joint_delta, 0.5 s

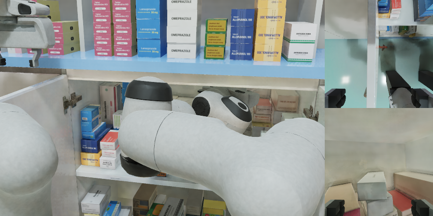R joints 67 92 -78 -109 31 202 111, 753 -161 272, 93 -38 -2, -38 -92 -6, 78. L joints -42 -73 41 -140 41 76 29, 266 386 436, -1 0 -100, 0 -100 0, 78. Camera -450 -141 563, 93 20 -29, 21 -98 0

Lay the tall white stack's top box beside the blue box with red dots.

R460522477573508450505501
